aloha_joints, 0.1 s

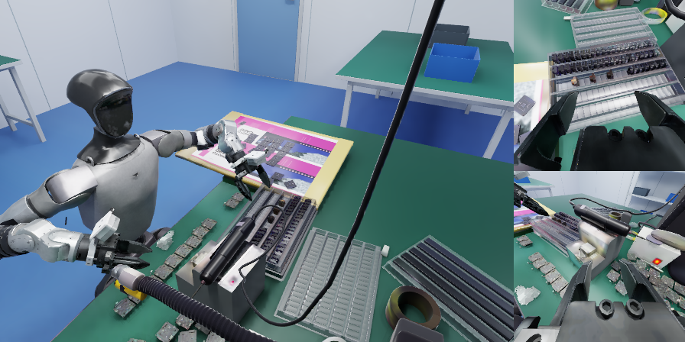R joints 32 -50 -42 -59 62 37 19, 206 -147 180, 76 54 -35, 61 -79 11, 39. L joints -14 71 21 -21 -103 73 28, 287 230 132, 68 -18 -71, -21 -98 5, 81. Camera 641 -440 729, -39 72 -57, 88 47 0
[-0.240, 1.242, 0.370, -0.363, -1.796, 1.267, 0.487, 1.00, 0.566, -0.878, -0.726, -1.025, 1.083, 0.646, 0.335, 0.48]

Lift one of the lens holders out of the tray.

[-0.370, 1.242, 0.215, -0.299, -1.841, 1.209, 0.565, 1.00, 0.615, -1.006, -0.587, -1.037, 1.071, 0.452, 0.208, 0.47]
